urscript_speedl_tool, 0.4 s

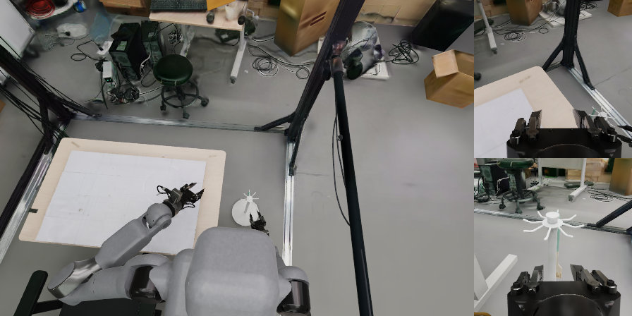R 131 1536 319, -23 47 85, 97 0 26, 41. L -164 1153 363, 42 66 62, 83 0 -56, 49. Camera 1287, 2 91 41, 100 -2 0

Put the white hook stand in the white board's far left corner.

speedl(in_tool([-0.001, -0.003, 0.081, 0.00, 0.00, 0.01]), a=5) # right
rq_move(139) # right
speedl(in_tool([0.000, 0.000, 0.000, 0.00, 0.00, 0.00]), a=5) # left
rq_move(115) # left
